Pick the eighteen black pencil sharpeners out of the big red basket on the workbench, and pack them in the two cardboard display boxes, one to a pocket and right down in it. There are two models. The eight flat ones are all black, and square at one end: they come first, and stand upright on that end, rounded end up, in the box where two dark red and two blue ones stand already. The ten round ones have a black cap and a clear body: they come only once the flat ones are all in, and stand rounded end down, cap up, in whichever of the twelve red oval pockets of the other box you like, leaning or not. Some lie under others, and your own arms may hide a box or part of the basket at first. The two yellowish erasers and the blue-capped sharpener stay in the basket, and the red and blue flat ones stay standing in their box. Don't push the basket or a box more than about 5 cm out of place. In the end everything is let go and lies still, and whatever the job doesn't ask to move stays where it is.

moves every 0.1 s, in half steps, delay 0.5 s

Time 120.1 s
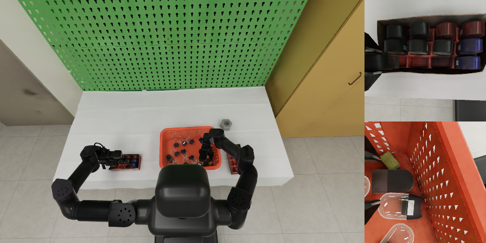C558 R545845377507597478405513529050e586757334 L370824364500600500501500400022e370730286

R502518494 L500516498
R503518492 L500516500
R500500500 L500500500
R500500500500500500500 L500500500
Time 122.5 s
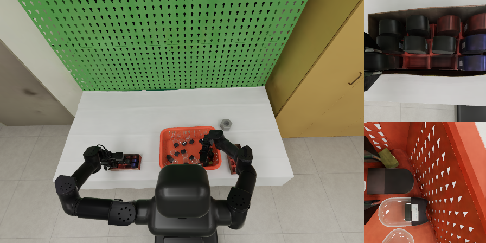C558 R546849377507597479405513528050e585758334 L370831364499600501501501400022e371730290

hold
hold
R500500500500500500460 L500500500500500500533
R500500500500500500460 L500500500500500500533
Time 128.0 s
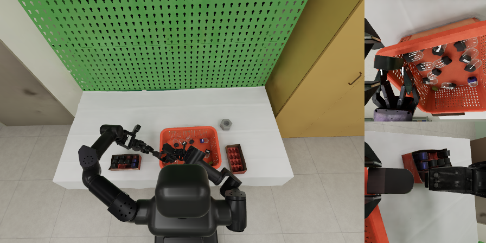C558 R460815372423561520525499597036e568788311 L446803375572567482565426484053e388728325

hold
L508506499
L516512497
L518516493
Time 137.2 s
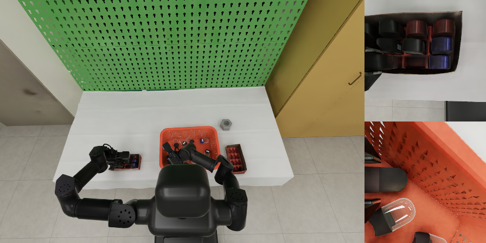C558 R477849378477593529578500563047e559775328 L384827364502600501500501400022e371729289

hold
hold
hold
L498504500
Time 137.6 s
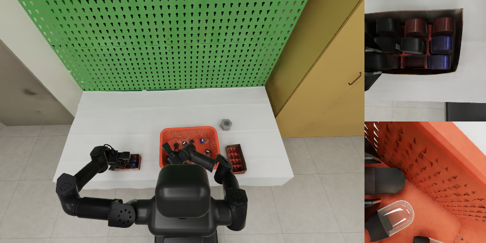C558 R476851378477593529578500563047e558774329 L384829364502600501500501400022e371729290

L498510500500500502490
L498514498
L500514498
L498512498
L500512500
L500508500
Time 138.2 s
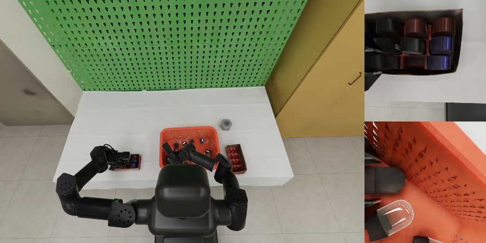C558 R476851378477593529578499563047e558773329 L384830364502600501500501400022e371729291

hold
hold
hold
R500500500500500500460 L500500500500500500533
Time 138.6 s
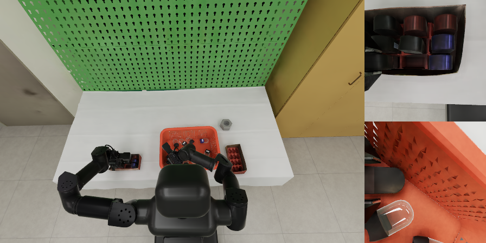C558 R476851378477593529578499563047e558773329 L383832364502600501500501400022e371729292

R500500500500500500460 L500500500500500500533
R500500500500500500465 L500500500500500500528
R500500500500500500465 L500500500500500500510
R500500500500500500465
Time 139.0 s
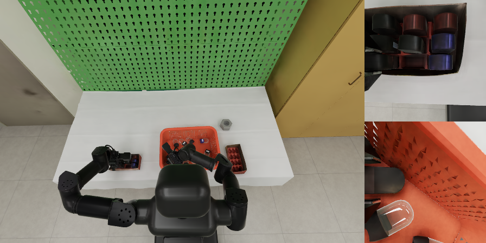C558 R476851378477593529578499563047e558773329 L383833364502600501500501400022e372729293

hold
hold
hold
L500470500
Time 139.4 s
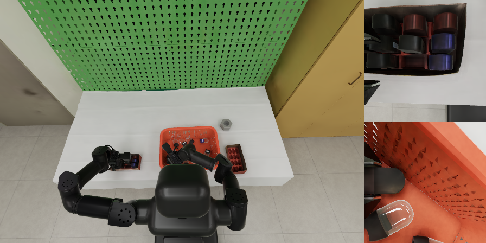C558 R476851378477593529578499563036e558773329 L383833364502600501500501400052e371729293

L500440500
L502436506
R502476496 L519432511496488494500
R507452492 L533422510489478491500
R505432492 L545438519489476489500
R504426494e527482514 L549466519489476487500
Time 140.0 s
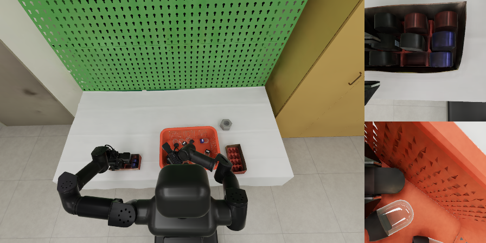C558 R476851378477593529578499563036e558773329 L383830363501600499500499400053e371729291

R502442496e521480515 L533484512490482493500
R504442498504496502490 L531486512488482493500
R505434490504496502490 L539486511485476489500
R500442496 L531486512490482493500
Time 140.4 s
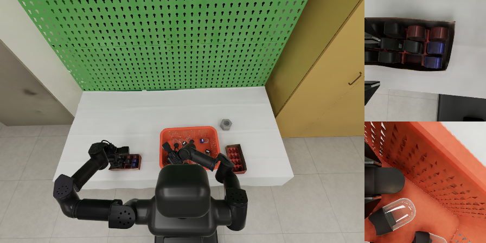C558 R477846377478593529578499563036e560773330 L387817364506600494511493401053e371728289

R492444495505492510490 L535486512488480493500
R486438493509484517490 L545484511483472487500
R482452499513482519490 L551480517483470487500
R478472503515482519490 L551480517483468489500
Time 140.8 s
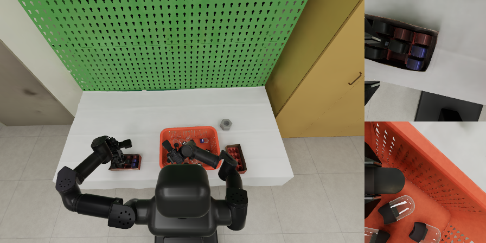C558 R479834375477593529577500563036e564770332 L396813366516598486526483405053e373725297

R476486498513482519490 L553480516481468489500
R476490496513482517490e528492498 L551482515481468487500e520508537
R476492496513482517490e528492498 L551482515483468487500e518512533
R478492499513482517490 L553484514481468485500
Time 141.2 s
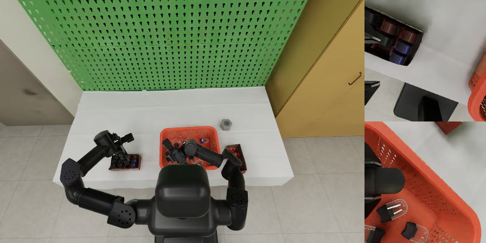C558 R477823374467589531572503569036e569768332 L404810368527594480541470414053e376722305

R478492499513482519490 L553484516481470487500
R476492496513482519490 L551484517483468487500
R476494494513482517490 L553482516483468487500
R476494494513480517490 L551482515481468487500
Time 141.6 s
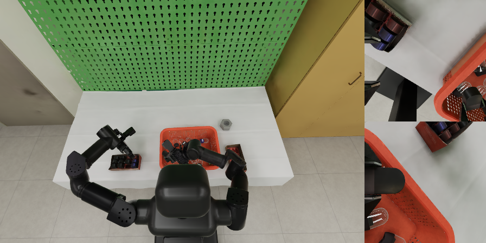C558 R471819374451580533562506578036e575768331 L415805371541588476556455431053e380721313

R476494494513480519490 L551482515481470485500
R478496497511482519490 L551482515481468485500
R478498497511484517490 L556500508485474489500
R482498499511484515490 L554514502488482493500
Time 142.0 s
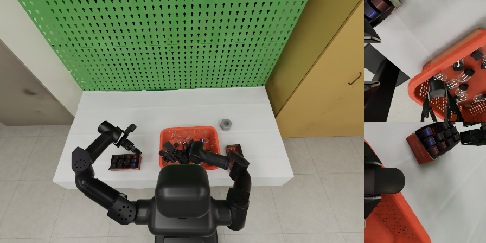C558 R466817374436569533551506586036e580767330 L426802373556579476564440452053e384723319

R488500497507490511490 L536516496492490495500
R494502500504494506490 L524520496
R492500497504494506490 L522522495
R492500499504494504490 L525522492e504498504
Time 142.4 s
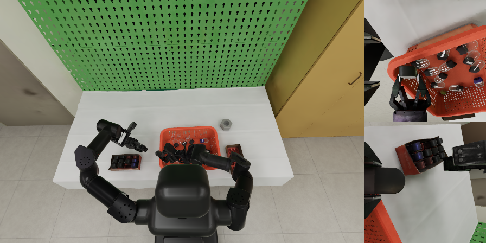C558 R461815374423557529537504593036e582768328 L438798376569570480566429476053e387725323

R494502498502496504490 L521518491e504494504
R494500500502496504490 L515512493
R494500498 L512508497
R494500498502498502490 L512508497
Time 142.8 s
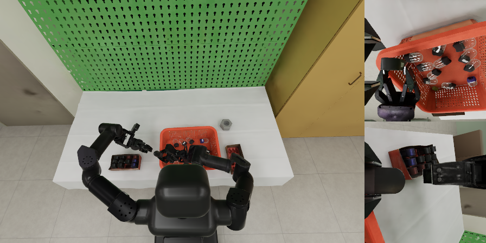C558 R458814374417549526530501595036e583769327 L445802376572567482565426483053e388728325

R494498498504498504490 L512510495
R496500498 L513510493
R496502498500498502490 L510510495
L506506496
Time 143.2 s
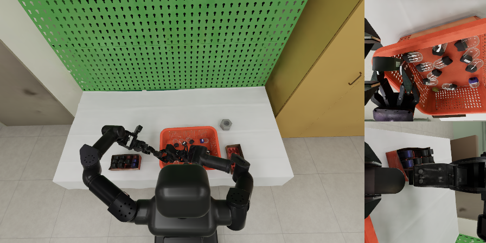C558 R457814374415547524527501596036e582769327 L448805375572567482565426483053e389728325

L504502496
hold
hold
hold
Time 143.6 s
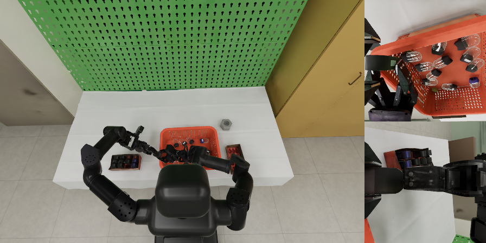C558 R457814373414544523526500597036e582770327 L451807375572567482565426483053e389729326

hold
hold
hold
hold
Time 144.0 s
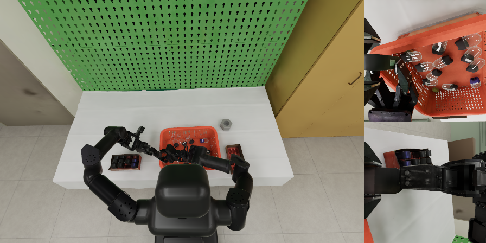C558 R456814373413544523526500597036e582770327 L451807374572567482565426483053e390729326

L502500502500500500460
L504498504500500500460
L502500502500500500460
L502500502500498500476
L502498502500498500478
L502498502500500498478
L502498500500500498478
hold
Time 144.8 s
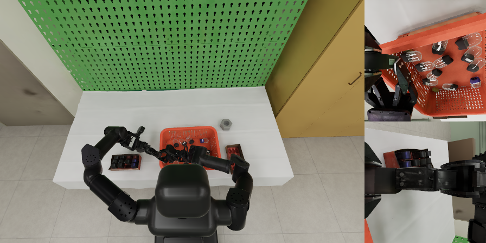C558 R456814373413544523526500597036e582770327 L451807374572567482565426483023e390729326

hold
hold
hold
R500500500500500500518
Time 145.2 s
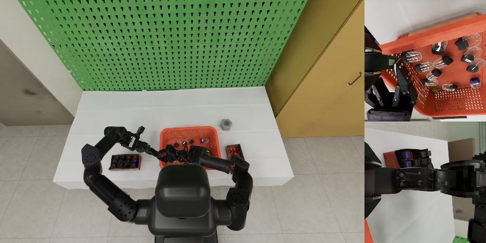C558 R456814373413544523526500597036e582770327 L451808375572567482565426483022e390729326

R500500500500500500518
R500498500500500500516
R500498500500500500506
hold
hold
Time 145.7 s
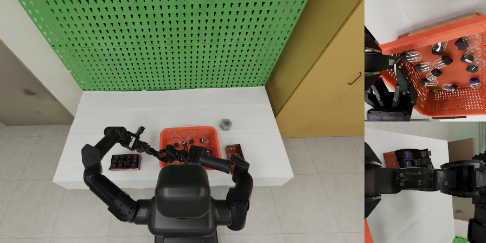C558 R456814373413544523526500597036e582770327 L451808375572567482565426483022e390729326

hold
hold
R520492495502498498500
R541482491
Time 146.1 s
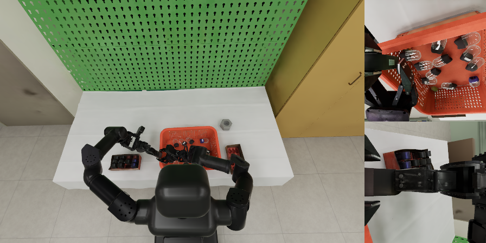C558 R456814373413544523525500597053e582770327 L452807375572567482565425483022e390729326

R559482494502494494500 L482488503502504502490
R567486494505490488500 L466476506504506504490
R568496505511482481500 L457476507510514507490
R566508508514476477500 L456484501515522509490
R563512514516476473500 L462490493515526509490
R563514516516476473500 L464494492515526511490
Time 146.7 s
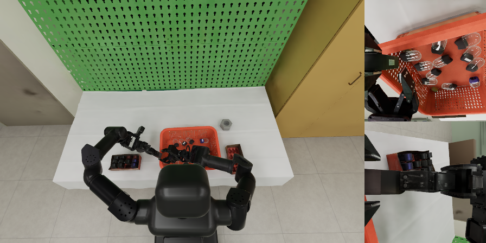C558 R461812372413545522524499597053e587768326 L451807374572567481565426483022e389729326

R561514514516474473500e515466509 L464498492515526511490
R563516516514476473500 L464496492515526511490
R561516516514476473500 L463496489515526511490
R563516518516476473500 L463496489515526511490
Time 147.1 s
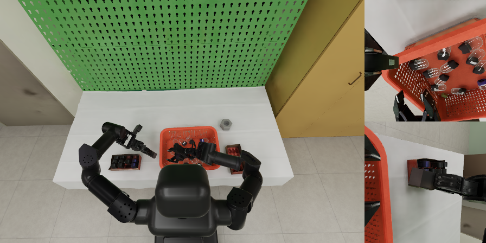C558 R474812372418555513509490599053e595760327 L442805374565573478566431470022e388726325

R563514518516476473500 L463498489515526511490
R563516516514476473500 L465498490515526511490
R563516516514474473500 L465498490515526509490
R563516516514474473500 L463498489515526509490
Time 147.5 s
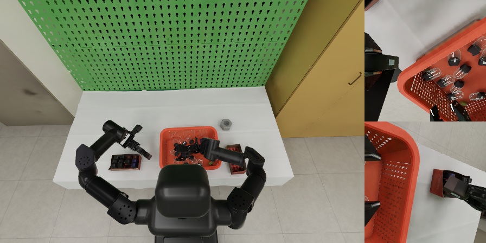C558 R487815374428569505487480597053e598752329 L434805372554581475564442450022e386723322

R563514516516476473500 L461500489515526511490
R563514516516476473500 L463502489515526511490
R563516514514474473500 L465504490515526511490
R563516516514474473500e504488500 L463504489515526511490
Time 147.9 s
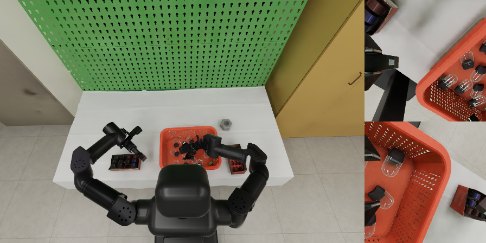C558 R499819376442582500465475590053e600745331 L426805370541587475557453433022e383721317

R563516516514476473500e504490498 L463504487515526511490
R561516514514476475500 L463506487515526511490
R563516512514474473500 L465506488513526509490
R565516514514474473500 L465506488513526509490
